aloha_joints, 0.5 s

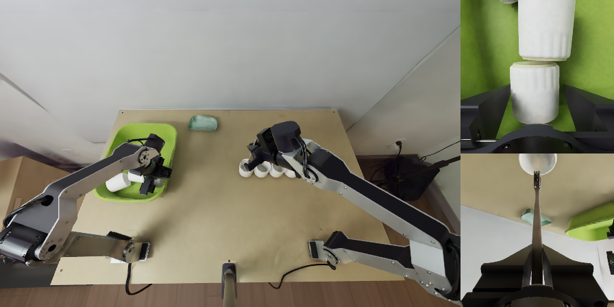R joints 42 83 67 -24 0 1, 318 -73 215, 58 50 -65, -65 76 1, 9. L joints -15 94 56 -52 -10 82, 263 306 39, 4 17 -99, 99 -13 1, 72. Camera 40 3 702, 46 -1 -89, -1 -100 1
[-0.260, 1.641, 0.974, -0.915, -0.174, 1.428, 0.82, 0.736, 1.443, 1.168, -0.427, 0.000, 0.010, 0.11]

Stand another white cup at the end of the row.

[-0.255, 1.657, 0.957, -0.888, -0.174, 1.428, 0.23, 0.736, 1.443, 1.168, -0.427, 0.000, 0.010, 0.00]
